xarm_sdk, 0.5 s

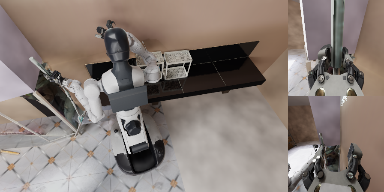R 387 98 721, 28 91 29, 96 -28 -4, 80. L 303 589 504, 49 74 45, 80 -59 11, 32. Camera -772 68 1480, 52 -16 -84, -31 -95 -1
right.set_servo_cartesian([386.6, 97.7, 721.0, -7.2, -73.0, -99.5])
right.set_gripper_position(563)
left.set_servo_cartesian([303.4, 589.3, 503.5, 13.9, -62.3, -139.0])
left.set_gripper_position(228)

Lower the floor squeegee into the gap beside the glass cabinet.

right.set_servo_cartesian([386.6, 97.8, 721.0, -7.1, -73.0, -99.7])
right.set_gripper_position(565)
left.set_servo_cartesian([249.6, 536.9, 399.4, 10.9, -63.2, -154.7])
left.set_gripper_position(0)
